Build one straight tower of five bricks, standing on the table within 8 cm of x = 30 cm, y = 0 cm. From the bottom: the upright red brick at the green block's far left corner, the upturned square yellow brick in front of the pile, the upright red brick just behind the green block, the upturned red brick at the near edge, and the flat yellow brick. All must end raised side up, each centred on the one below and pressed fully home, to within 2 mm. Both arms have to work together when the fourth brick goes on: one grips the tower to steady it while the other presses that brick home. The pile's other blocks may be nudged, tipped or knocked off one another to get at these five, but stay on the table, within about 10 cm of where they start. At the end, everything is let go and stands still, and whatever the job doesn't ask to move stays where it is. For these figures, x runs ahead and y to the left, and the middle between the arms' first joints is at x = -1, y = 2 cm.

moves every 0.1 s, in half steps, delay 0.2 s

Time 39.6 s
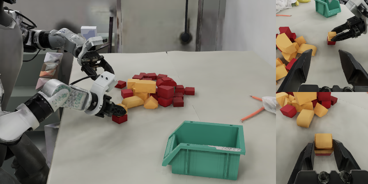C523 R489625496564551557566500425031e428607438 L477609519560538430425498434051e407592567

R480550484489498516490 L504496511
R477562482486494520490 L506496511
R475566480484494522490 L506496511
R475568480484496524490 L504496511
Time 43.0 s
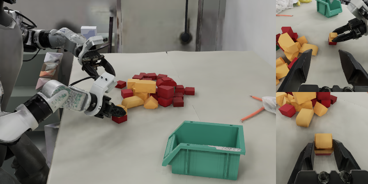C523 R489625496563551558568500426031e428607439 L478608520561538431426498433051e407592567

hold
R500500500500500500522 L504498503500496500500
R500500500500500500522 L505498505500492502500
R496496497500500500519 L519498518503478509500
R493494493 L530496523506468515500
R479482478 L550496541510448526500
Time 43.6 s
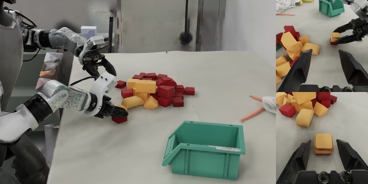C523 R488625496563551558568500426051e427607438 L480608522565540435430498429051e409592567

R470472464 L558502553511432532500
R466456450502494498500 L564508562511420540500
R468448440505490497500 L563516570512416547500
R478446429509480493500 L570524565512424547500
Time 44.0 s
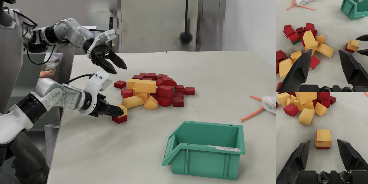C523 R484621491563550559568500427051e424605434 L492605530578552465462494408051e420592564

R488444429514476492500 L575534560513432543500
R502446431516474489500 L586548543512448535500
R507450434516476489500 L592556530510462526500
R508464451512484492500 L587554525510478514500
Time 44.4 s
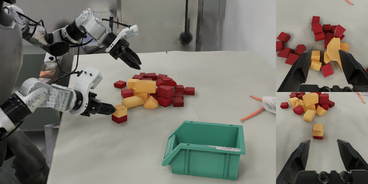C523 R480613479556545570578502437051e419600424 L506607539571570499503495400051e437589554

R508474465507492493500 L576550517509488508500
R505486481 L551536511508496503500
R504494487 L534522504506500501500
R506498489 L516506503506502499500
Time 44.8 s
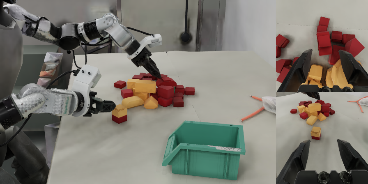C523 R480609474551538577583502444051e416596420 L520615541566575507514497401051e447582547

R506500489 L511498498506502499500
R506500489 L507492495505502497500
R506500491 L507490493505502497500
R506500491 L507488493505504497500
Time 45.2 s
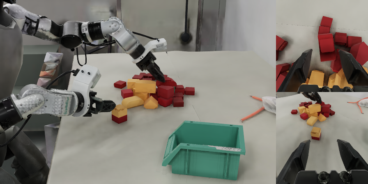C523 R480609474551538577583502444051e416596420 L521617542565576509515499401051e448580545

R506500491 L505490493505504497500
R506498491 L505490493505504497500
R506500491 L505490493505504497500
R503498492 L505490495505504497500
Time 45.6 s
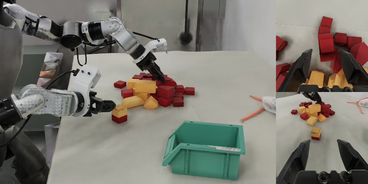C523 R481609474551538577583502444051e416596420 L521617542565575509515498401051e448580545

R503498492 L505492495
R503498492 L505492495
R503500494 L505492497
R503500494 L505492497
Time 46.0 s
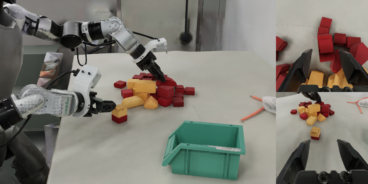C523 R481609473551538577583502444051e416596420 L521617542565575509515499401051e448580545

R503500494 L505492497
R503500494 L505492497
R503500494 L505492497
R503498494 L505492495
R501498496 L505492495
L503494496
L503494494
L503494494
